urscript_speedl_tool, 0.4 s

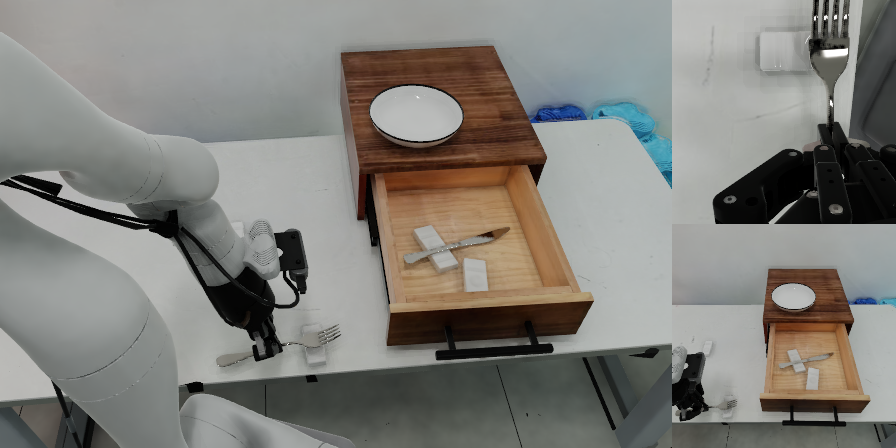R -97 814 482, 21 98 2, 20 -2 -98, 6. Camera 863, 0 74 67, 100 0 0

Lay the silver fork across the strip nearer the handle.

speedl(in_tool([0.144, -0.019, -0.168, -0.02, -0.01, 0.11]), a=5)
rq_move(255)
